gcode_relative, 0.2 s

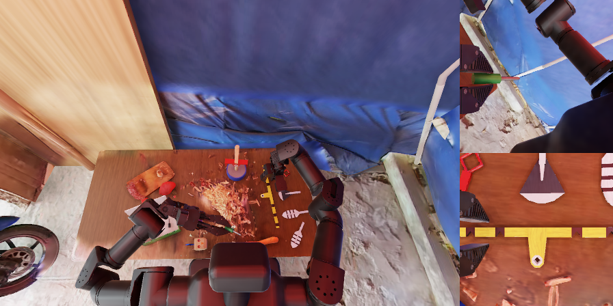R 513 -189 41, 5 1 -100, -13 99 0, 31. L 215 29 309, -22 -93 -29, -87 32 -38, 15. Camera 64 8 1268, 45 1 -90, -1 -100 -1

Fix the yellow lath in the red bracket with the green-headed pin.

T1 G91 G1 X-1.1 Y-0.4 Z-4.9 A0.0 B0.0 C0.0 S31.4
T2 G91 G1 X0.0 Y0.0 Z0.0 A0.0 B0.0 C0.0 S0.0
